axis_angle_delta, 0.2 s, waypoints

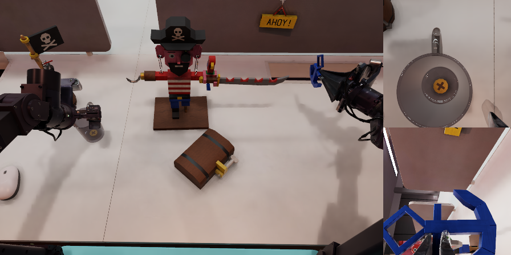R 457 -347 212, 80 59 -10, 0 -18 -98, 7. L 369 310 118, 50 3 -87, 6 -100 0, 88. Camera -21 -14 690, 54 2 -84, 2 -100 -1

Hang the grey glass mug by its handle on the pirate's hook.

right position: 0.0 0.0 0.0; gripper: 0.0
left position: 0.7 0.1 -1.2; rotation: -0.42 0.10 0.90 0.2; gripper: 8.8
